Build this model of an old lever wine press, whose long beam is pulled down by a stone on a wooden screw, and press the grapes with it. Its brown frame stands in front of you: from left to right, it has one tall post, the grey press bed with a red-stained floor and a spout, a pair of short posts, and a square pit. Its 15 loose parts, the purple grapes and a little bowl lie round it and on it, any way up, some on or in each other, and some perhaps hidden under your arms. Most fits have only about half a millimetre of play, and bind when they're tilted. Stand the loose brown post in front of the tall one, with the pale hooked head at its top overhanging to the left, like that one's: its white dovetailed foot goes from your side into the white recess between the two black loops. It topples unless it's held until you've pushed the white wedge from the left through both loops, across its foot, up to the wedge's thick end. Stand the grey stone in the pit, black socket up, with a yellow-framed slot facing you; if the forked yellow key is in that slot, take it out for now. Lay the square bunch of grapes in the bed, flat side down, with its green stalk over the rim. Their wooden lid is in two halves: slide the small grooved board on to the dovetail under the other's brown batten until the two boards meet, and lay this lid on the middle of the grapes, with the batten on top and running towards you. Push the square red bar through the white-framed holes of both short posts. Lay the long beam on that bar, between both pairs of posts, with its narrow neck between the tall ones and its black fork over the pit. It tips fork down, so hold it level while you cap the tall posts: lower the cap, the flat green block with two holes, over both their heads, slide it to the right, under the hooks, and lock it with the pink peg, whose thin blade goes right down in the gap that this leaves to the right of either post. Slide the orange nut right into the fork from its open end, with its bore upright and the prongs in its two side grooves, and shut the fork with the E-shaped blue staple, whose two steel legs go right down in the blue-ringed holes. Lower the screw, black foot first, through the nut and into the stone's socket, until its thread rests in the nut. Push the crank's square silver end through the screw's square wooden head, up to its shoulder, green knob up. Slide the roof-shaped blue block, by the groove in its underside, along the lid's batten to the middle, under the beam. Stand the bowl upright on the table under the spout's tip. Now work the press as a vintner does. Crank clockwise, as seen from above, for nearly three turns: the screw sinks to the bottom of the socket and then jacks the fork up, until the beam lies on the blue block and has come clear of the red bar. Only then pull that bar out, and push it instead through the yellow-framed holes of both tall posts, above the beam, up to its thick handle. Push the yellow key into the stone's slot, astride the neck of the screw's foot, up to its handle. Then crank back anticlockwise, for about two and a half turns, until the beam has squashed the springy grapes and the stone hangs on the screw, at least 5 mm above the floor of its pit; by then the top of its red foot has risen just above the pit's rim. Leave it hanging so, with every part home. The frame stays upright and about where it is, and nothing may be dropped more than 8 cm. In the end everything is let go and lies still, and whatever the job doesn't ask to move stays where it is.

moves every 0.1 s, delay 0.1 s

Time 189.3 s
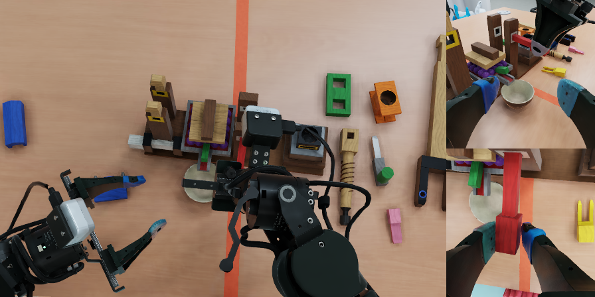C573 R507703300479590538597523498019e540664237 L478701296590507543543493410054e426651241

R499500498
R498502495
R498502495
R499502496
R499501497
R499501497
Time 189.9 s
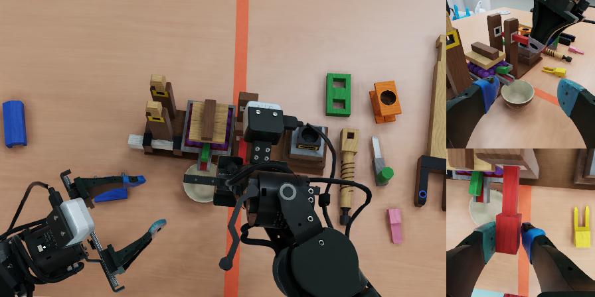C573 R507702302480590540597523498018e541664237 L478701296590507543543493410054e426651241

R499501498
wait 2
L500500501500500500460
L500500503500500500460
L501496506493496498460
L500494508486492497479
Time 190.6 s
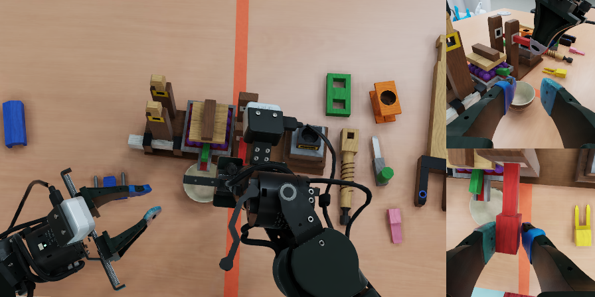C573 R507702301480590539597523498018e541664237 L479700297590507544544492411014e425651241

L502490506484491496495
L501491506484491496500
L503490506484491496500
L503491506484491496500
L503491507484491496500
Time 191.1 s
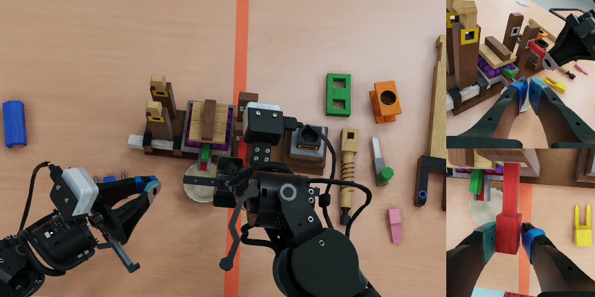C573 R507702301480590539597523498018e541664237 L480697301581517556558462428000e422647237

L503493508484491496500e493492500
L503494510485491496500e495494502
L505497508484492496500
L506498511485491495500
L505499513485491496500
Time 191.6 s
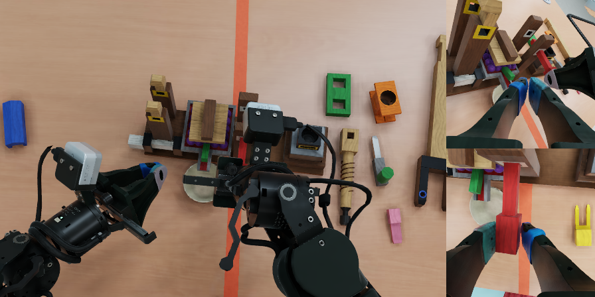C573 R507702301480590539597523498018e541664237 L481696304573528562564441451000e421645236

L504503512485491496500
L505505510485491495500
L503509508485491495500
L503508508485491495500
L501510507484490496500e516514493
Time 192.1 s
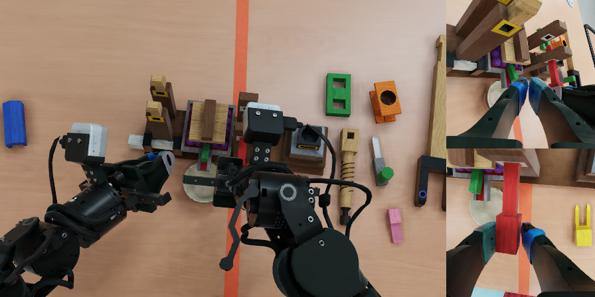C573 R507702301480590539597523498018e541664237 L483700308565541564566427481000e424649237

L501510506484490496500e520517491
L501511504484489495500
L500513504483490495500
L500512504483490495500
L499511507484490496500e522515500
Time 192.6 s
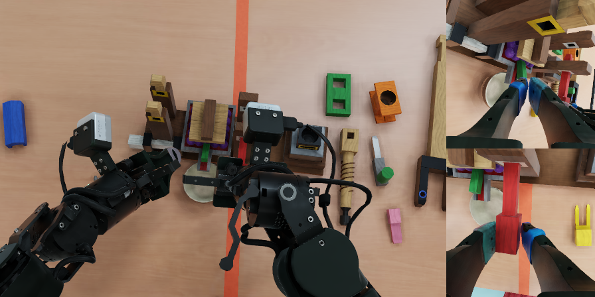C573 R507702301480590539597523498018e541664237 L484706309556557560560422518000e432655236

L501511506484490496500e527516499
L501511506484489495500
L500512505484490496500
L500510507485490495500
L500506505491494497500e520508504
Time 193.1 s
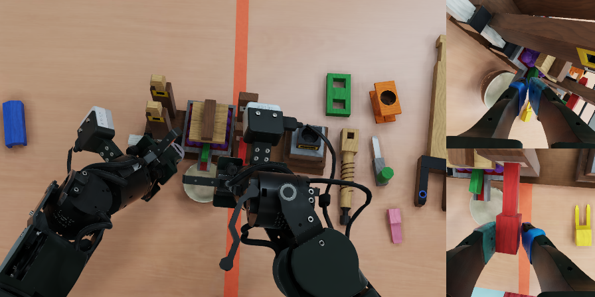C573 R507702301480590539597523498018e541664237 L485711311551568552550427546000e440660238

L500505505496497499500e520508501
L502506504497498498500
L501508503496498499500
L500506505497498499500
L501506505e517505503
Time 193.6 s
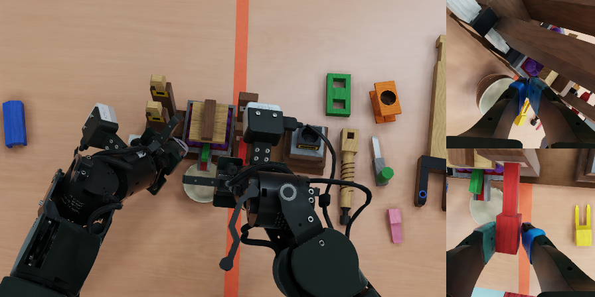C573 R507702301480590539597523498018e541664237 L487714313550571549546430554000e447663240

L501506504497499499500e520505502
L502503502498499498500
hold
hold
hold
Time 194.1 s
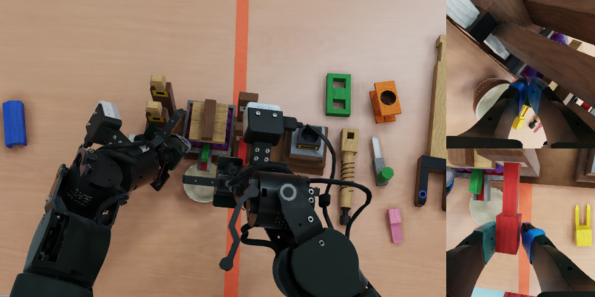C573 R507702301480590539597523498018e541664237 L487716314551572548545431557000e452664241

hold
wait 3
L499502501
L498504502501499501500
L498505501
L500505500
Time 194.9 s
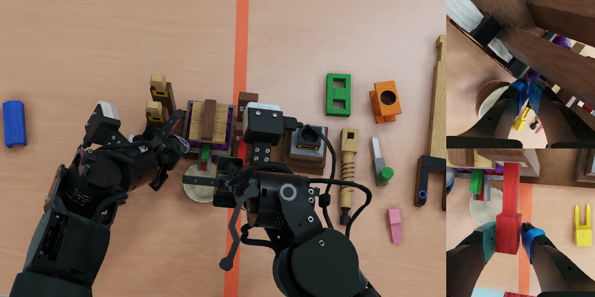C573 R507702301480590539597523498018e541664237 L487717314550572548545431556000e453664241

L501505500e509502500
L501505499e510502500
L500506498
L499507497
L499507497
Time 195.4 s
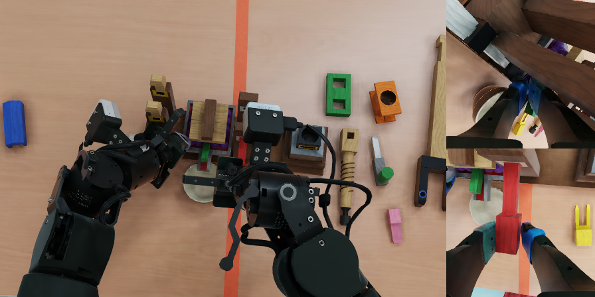C573 R507702301480590539597523498018e541664237 L487717316551570550545429554000e455665241

L500506496
L500506496
L499506496
L499506496
L499506495
L499506495
L499506495
L499506496
L498506496
L498506496
L498506496
L499506496
R500500503 L499506496
R501501506500500498500 L498506496
R501500507 L498506496
R501499509500500498500 L498506496
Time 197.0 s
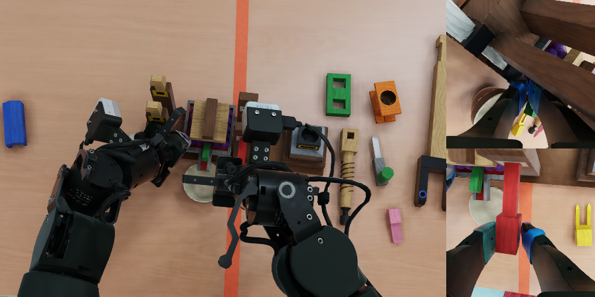C573 R507703301480590538597523498018e540664238 L487717316551570550544428554000e455665241

R502498508 L498506496
R502498508 L499506495
R502498507 L498506495
R502497507 L498506495
R503497507503501499500 L498506495
R503497507503501499500 L498506495
R502497507 L498506495
R502497506 L499506495
R502498505 L499506495
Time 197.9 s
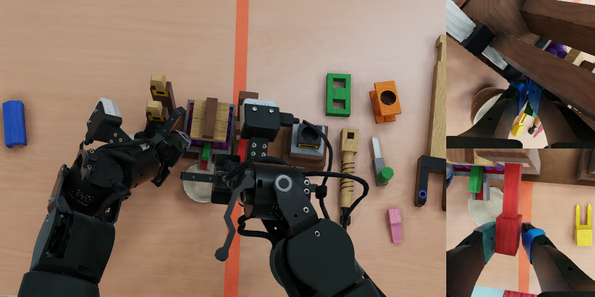C573 R507703302481591536598521498018e540664239 L487717317551569551544428554000e455665241

R501499503 L498505495
R501499502 L498505495497500501500
R501499502 L499505495
R500499502 L499505496
L499505496
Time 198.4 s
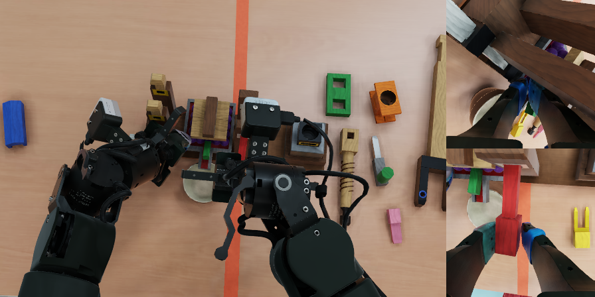C573 R508702305483590540598520497018e540664240 L487717317551570551544428554000e455665241

R498503493496499501500 L499505496
R498503493497499501500 L499505496
R499501498499500500500 L499505495
R499500501501500500500 L498505495
R500500501 L499505496
R500500502 L499505496
R500500504 L499505495
R501500506 L499505496
R501499507 L499505495
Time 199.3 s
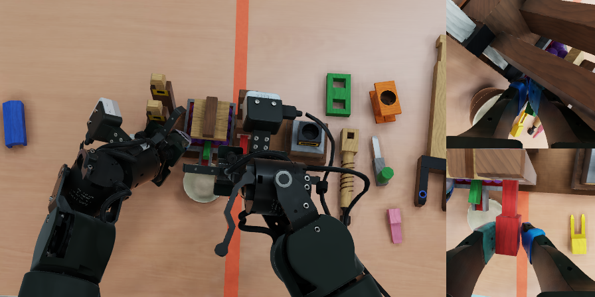C573 R508702305482590539598521497018e540664241 L487717317551570551544428554000e455665241

R501499508 L499505495
R501499508 L499505496
R501499506 L499505496
R501499504 L499505495
R500499503 L499505495
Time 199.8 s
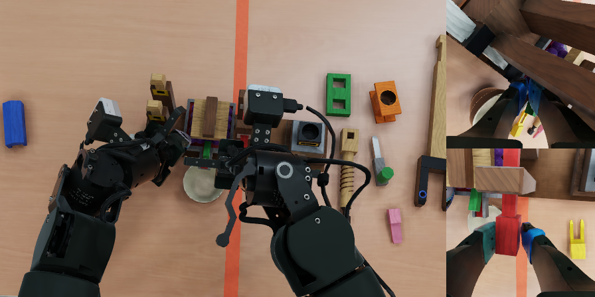C573 R508702307482590539598520497018e540664242 L487717317551570551544428554000e455665241

R500499503 L499505496
R500499502 L499505496
L499505496
L499505495
L499505496
L499505496
L499505496
L499505496
L499505496
L499505495
L499505496
L499505496
R500500502 L498505496
R500500505 L498505496
R500500507 L499505496
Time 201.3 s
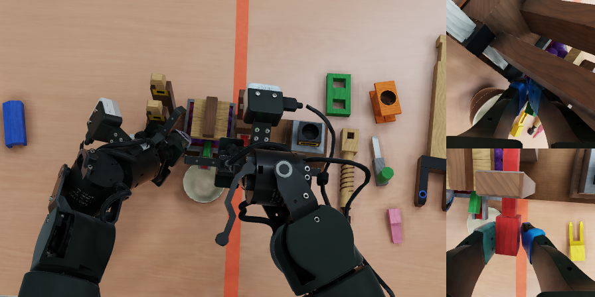C573 R508702308483590540598520497018e539664243 L487717317551570551544428554000e455665241

R501500507 L499505495
R500500506 L499505496
R500499507e505499510 L499505496
R501499505e505499508 L499505495
R501499503 L499505496
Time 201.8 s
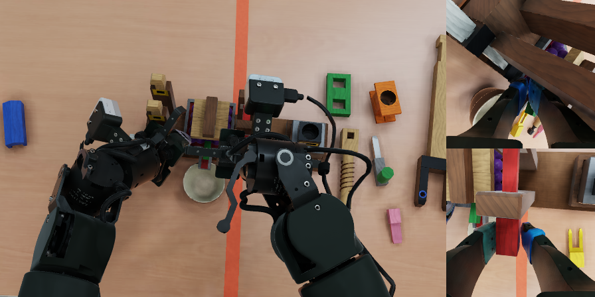C573 R508703310482590539598521497018e540664246 L487717317551570551544428554000e455665241

R501499502 L499505496
R500499502 L499505496
R500499502 L499505496
R501499502 L499505496
L499505496
L499505495
L499505495
L499505496
L499505496
L499505495
L499505495
R500500501500500500521 L499505496
R500500501500500500521 L499505496
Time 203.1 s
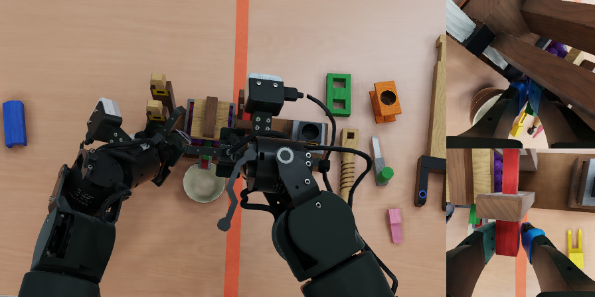C573 R508702311483590541598520497022e540664246 L487717317551570551544428554000e455665241

R499503495497500500512 L499505495
R499506492496500500500 L498505496
R499505493 L499505495
R499503495 L499505496
R499503497497500498500 L496494493499500500500
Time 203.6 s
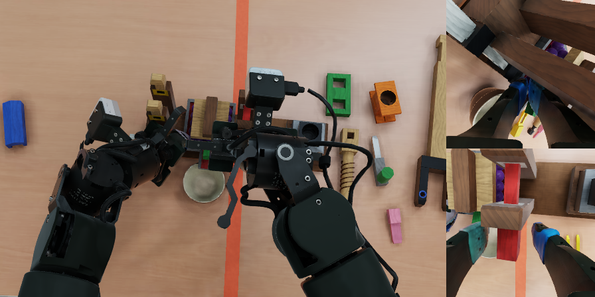C573 R509701312483589541598520498037e540663247 L487717317551570551544428554000e455665241

R499504498497501496500 L493482490500499500500
R499502504497502494500 L493478490508505502540
R500501508496502492500 L495477497517510505540
R501499512497502493500 L494482495517512506529
R501499513498501494500 L494483494517511506510
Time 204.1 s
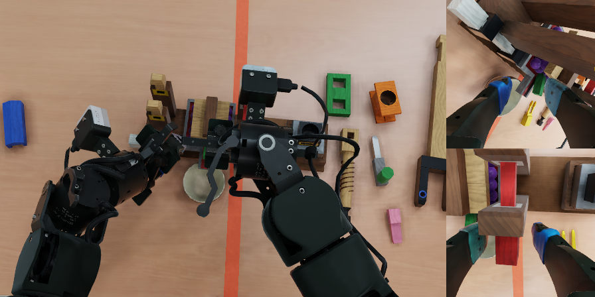C573 R508703314493593536599510494037e538662252 L483712311551568553553427542039e450663234

R502500511499501496500 L493482495517511506500
R501500509 L494482494517512506500
R501500505 L493482495517511506500
R500499503 L493482495517511506500e490492487
R500499502 L494483495517511506500
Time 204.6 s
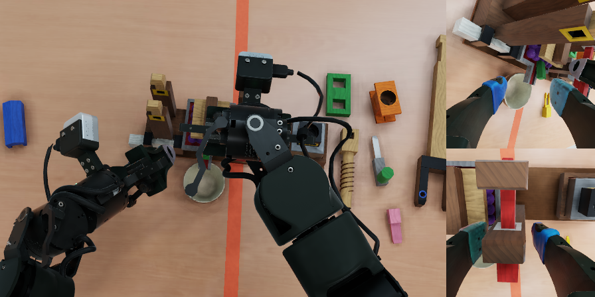C573 R509703317496594534600506493037e536661256 L478707308554559560567427511040e442659227

L493482495517511505500
L493482494516512505500
L493482494516511506500
L494482495517511506500
L494483494517512506500
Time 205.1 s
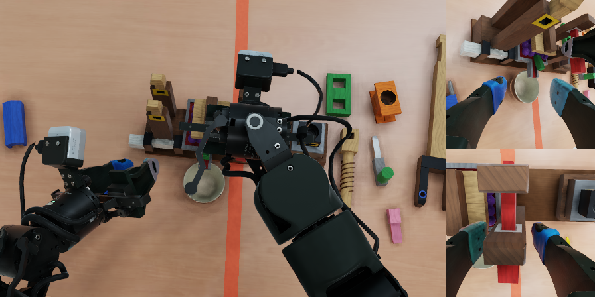C573 R509703317496594535600506493037e536661256 L473702305559550564574435482040e437655222

L493484493516512506500
L493485493515511505500
L493484492516511505500
L493484493516511506500
L493485492515511506500e479483502
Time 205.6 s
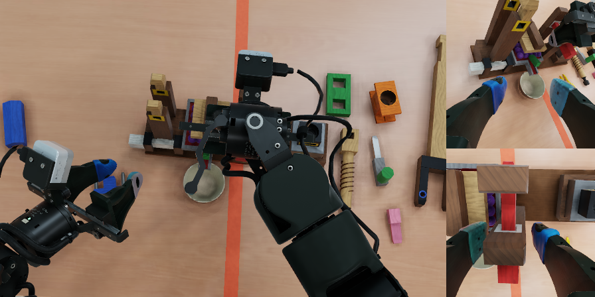C573 R509703317496594535600506493037e536661256 L469695302566539564574453452040e431650219

L493485493515511505500e476480505
L495487490514513506500
L496487489514513505500
L496487491513511504500
L495487495512508504500e482482509
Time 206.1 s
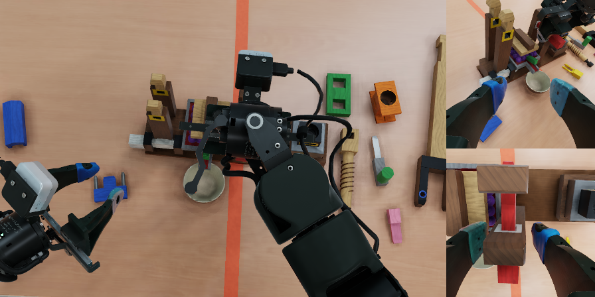C573 R509703317496594535600506493037e536661256 L464689299575531559566479428040e423642220

L497489495509507503500e480480511
L501494495504506501500
L502495496504505500500
L500493496506505501500
L499492496507505502500e488486510
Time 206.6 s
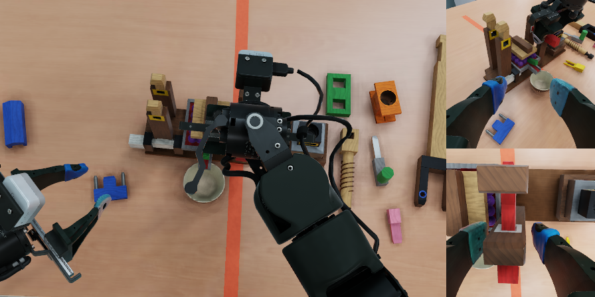C573 R509703317496594535600506493037e536661256 L462686297578528556561490421040e418637223

L498492496507506502500e487484512
L501493496504506501500
L502495499
L503496500
L504496500
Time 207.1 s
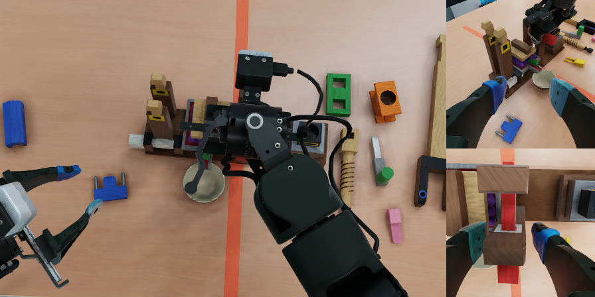C573 R509703317496594535600506493037e536661256 L460684296580527554556499417040e415633226

L504496500
L504496500
L503497500
L502498500
L502498500
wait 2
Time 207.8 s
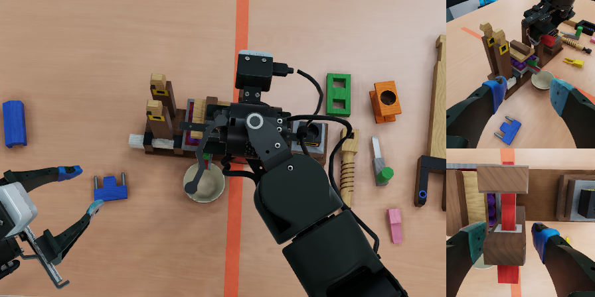C573 R509703317496594535600506493037e536661256 L461684296580526553556499417040e415633226

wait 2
R500500499
R500501498
R500501498500500500493
R501501498500500500493
R501501498499500500486
R500501498500500500486
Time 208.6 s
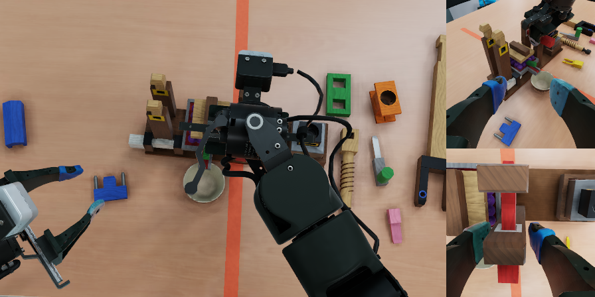C573 R509703317496594535600506493027e536661256 L461683296581526553556499417040e415633226

R500501499500500500486
R501501499500500500486
R500501499500500500493
R500501499500500500493
R500501497500500500493
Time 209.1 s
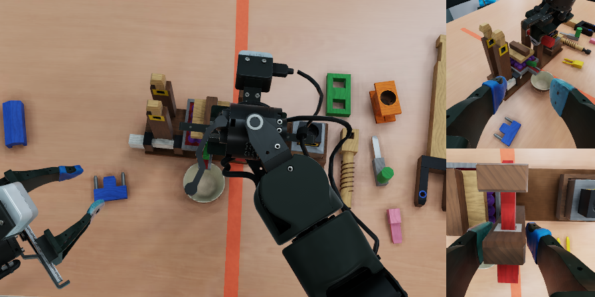C573 R509703317497594535600506493026e536661256 L461683296581526553556499417040e415633226

R500500496
R500500495
R500500494
R500500495
R499500497
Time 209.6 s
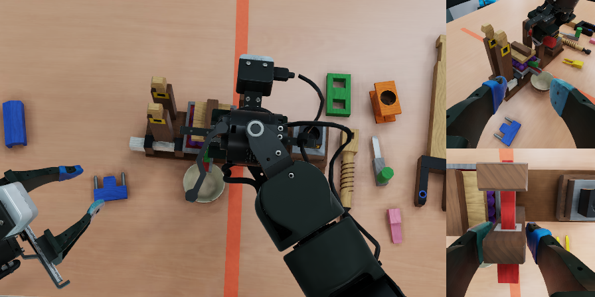C573 R509703316497593536600506493026e537662255 L461683296581526553556499417040e415633226

R499500498
R499500498
R499500498
R499500498
hold
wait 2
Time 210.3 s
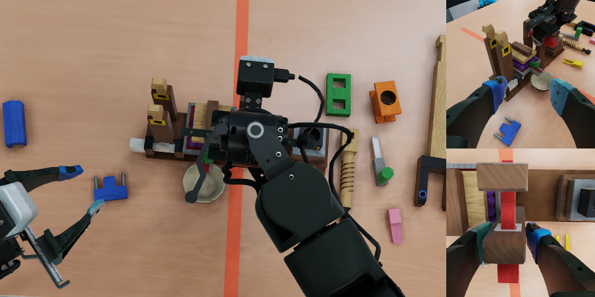C573 R509703315497593536600506493026e537662254 L461683296581526553556499417040e415633226

hold
R500500499
R501501498501500500490
R500501497
R500500496
R500500497
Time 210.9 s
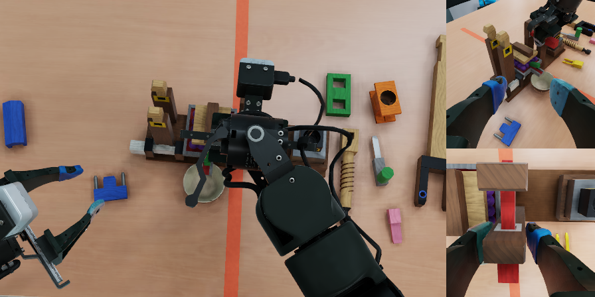C573 R509703315497593536600506493026e537662254 L461683296581526553556499417040e415633226

hold
hold
hold
R500501500500500500514
R500501500500500500514
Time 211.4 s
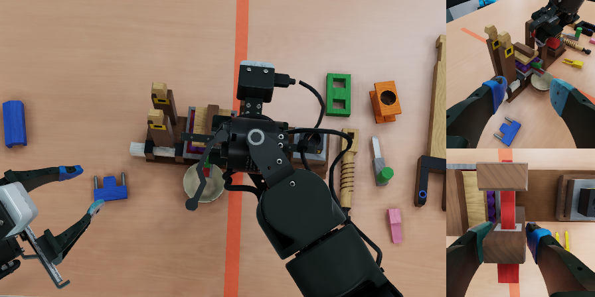C573 R509703314497593536600506493028e537662253 L461683296581526553556499417040e415633226

R501500501500500499510
R501499502
R501499503
R500499502
R500499502
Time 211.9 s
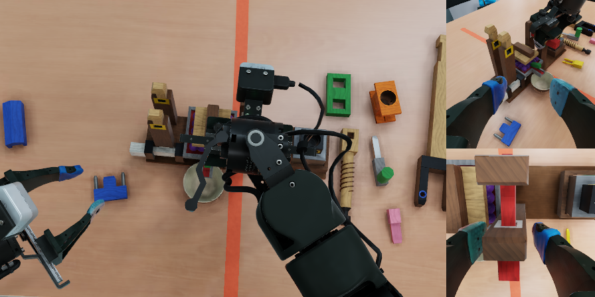C573 R509703313497594535600506492039e538662253 L461683296581526553556499417040e415633226

R500488501501499503500
R500477500501497507500
R502470502502498505500
R503469503
R514477511504500499513
R527487518505500499513
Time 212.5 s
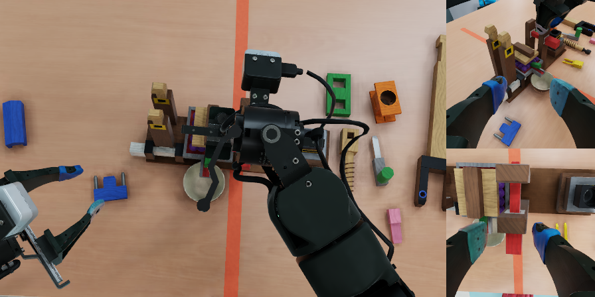C573 R510691314490592537599512496044e541662254 L461683296581526553556499417040e415633226

R536494519504501498507
R526495515504501498500
R525499514503501498500
R529502516503500498500
R538503520504501497500
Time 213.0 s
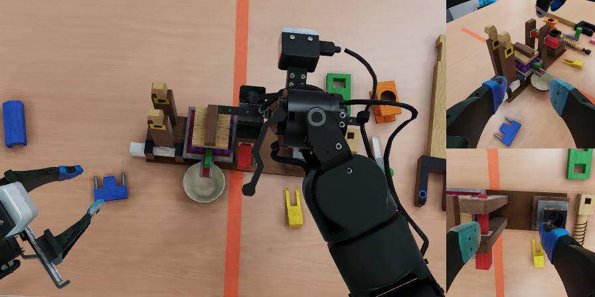C573 R522690320492591542599510496051e546661256 L461683296581526553556499417040e415633226

R528503513502501498500
R523512510502501498500
R523522511503501498500
R528529510502501497500
R521523504
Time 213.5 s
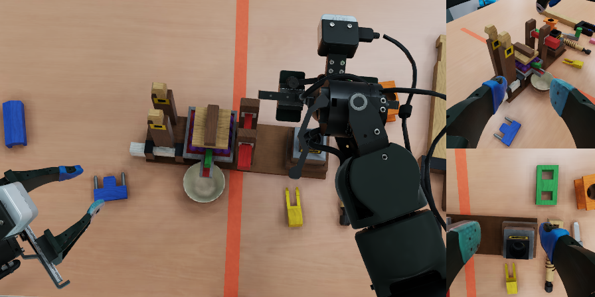C573 R535696328496588548600507497051e551660256 L461683296581526553556499417040e415633226

R517524504500501499500
R517529507502501499500
R518532506502501498500
R514525504
R509520504
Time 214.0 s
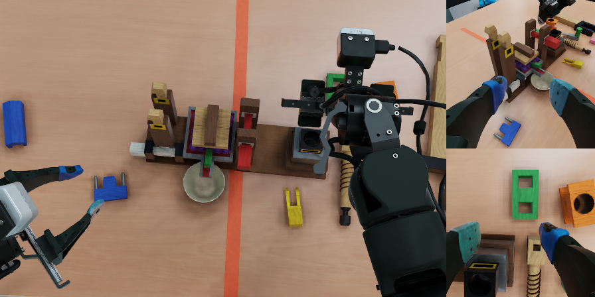C573 R542709330499586551600504497051e551660256 L461683296581526553556499417040e415633226

R506515508501501500500
R504513508
R503511505501500500500
R504508504
R503507504
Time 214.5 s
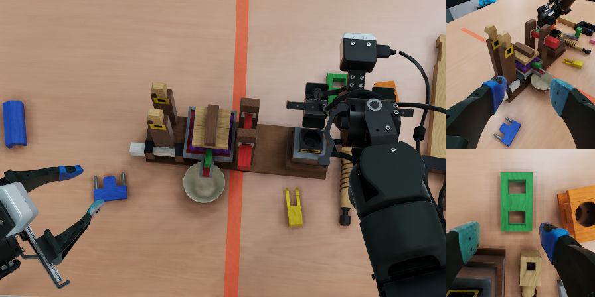C573 R545715333499585552600503497051e550659259 L461683296581526553556499417040e415633226

R502507504
R502506504
R503507504501501500500
R502505504
R501503501e504497504
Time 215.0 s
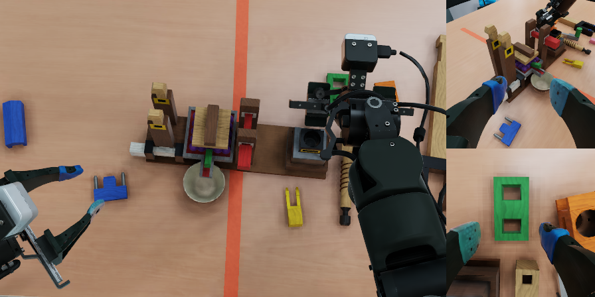C573 R545718335500585553600503496051e549658261 L461683296581526553556499417040e415633226

Re505498502
R504499501
R504499501
R503499501
R502500500
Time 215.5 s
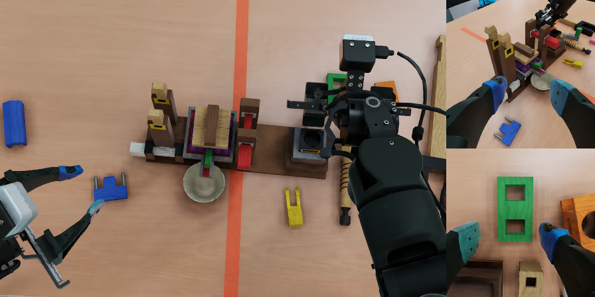C573 R545718335499585553600504496051e550658262 L461683296581526553556499417040e415633226

hold
hold
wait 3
R500507504
R499513507500499499500
R497515507
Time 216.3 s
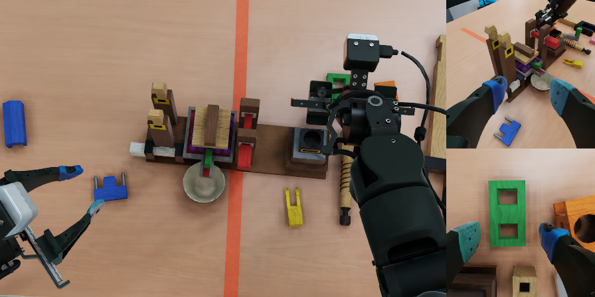C573 R547720336501584554600502495051e549657263 L461683296581526553556499417040e415633226

R496514506
R499510504
R498507502
R497504501500499500460
R496501500500498500460
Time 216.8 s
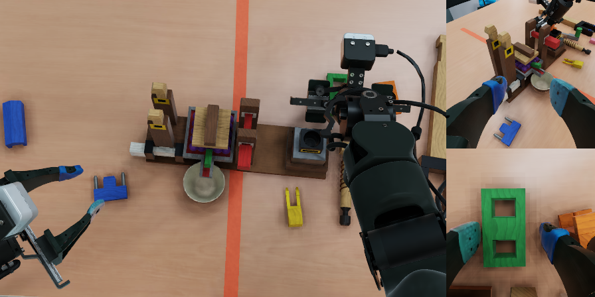C573 R547724339501584554600502495044e546653271 L461683296581526553556499417040e415633226

R496500499500498501462
R497501499499499501464
R498502498499499500464
R498502498499499500464
R499496499
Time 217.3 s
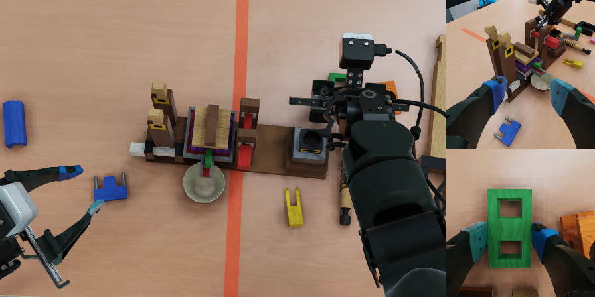C573 R546725339500584554600502496036e546653270 L461683296581526553556499417040e415633226

R500492498
R501486499
R502482499
R500487501
R500495501
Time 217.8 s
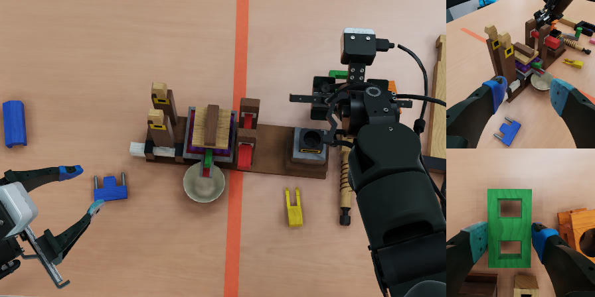C573 R546718339499584554600503498036e548656266 L461683296581526553556499417040e415633226

R501501499
R502501498
R502501499
R502501499
hold
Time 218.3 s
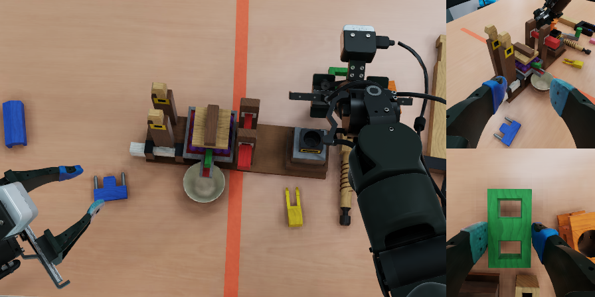C573 R546718339499584554600502498036e551656264 L461683296581526553556499417040e415633226

hold
R500493493502493500490
R499485485505486500490
R498481481506482500490
R495480481506481501490
R494479482507481502490 Le496495506
R495481480507481502490 Le495494507
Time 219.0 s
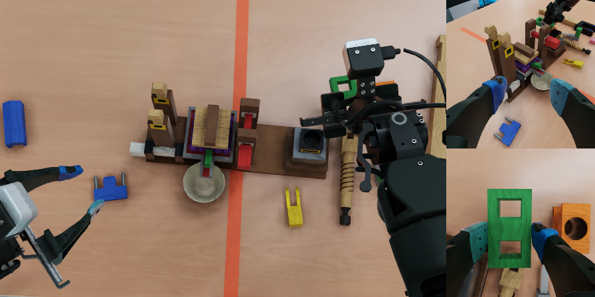C573 R546711332486580558598501522036e559658254 L461683296580526553556498417040e415632226

R495484478506482501490
R494485477507482501490
R492488476507481501490
R492491474506482501490
R492493474506482501490
